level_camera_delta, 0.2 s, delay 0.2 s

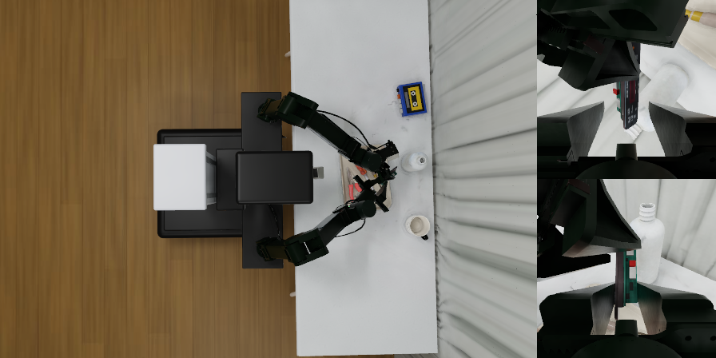R 435 1868 38, 67 41 63, 67 4 -74, 22. L 451 1843 68, 76 58 -28, -20 63 75, 52. Camera 2009, 1 100 2, 100 -1 0

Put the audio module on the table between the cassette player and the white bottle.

R500500500500500500485 L511506496499500499495
